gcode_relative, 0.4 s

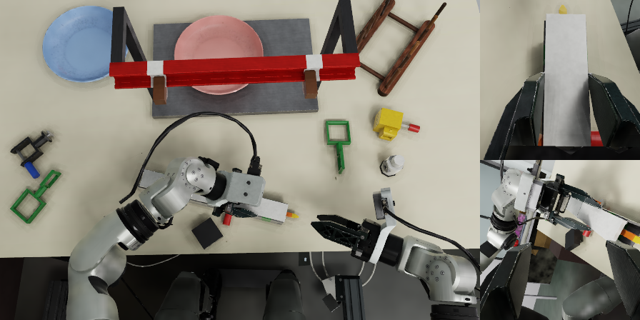R 238 -155 122, 39 90 -19, 30 -32 -90, 58. L 279 -45 47, -16 -68 -71, -97 23 0, 34. Camera 136 -21 830, 28 1 -96, 2 -100 0

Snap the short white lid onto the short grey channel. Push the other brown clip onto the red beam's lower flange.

T1 G91 G1 X0.0 Y-0.4 Z-0.3 A0.0 B0.1 C-0.1 S51.8
T2 G91 G1 X-0.4 Y0.8 Z-0.4 A0.5 B0.2 C0.3 S54.0
